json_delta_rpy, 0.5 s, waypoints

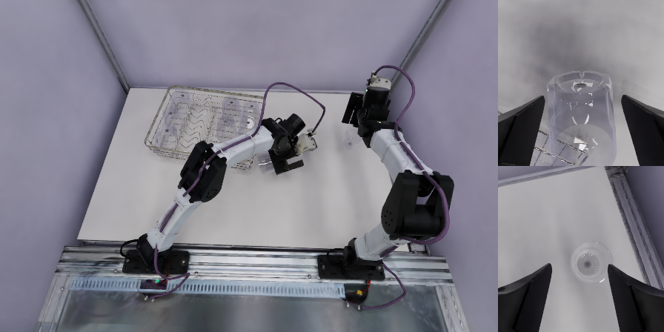R 464 -355 189, 83 -25 -50, -28 -96 2, 68. L 371 -86 39, 25 -29 -92, -94 -28 -17, 90. Camera -150 14 889, 50 1 -87, 3 -100 1

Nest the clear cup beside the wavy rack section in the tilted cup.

{"right": {"position": {"x": -0.1, "y": 0.0, "z": 0.0}}, "left": {"position": {"x": -0.1, "y": 0.2, "z": -4.9}, "rotation": {"roll": 0.2, "pitch": 0.3, "yaw": 0.0}}}
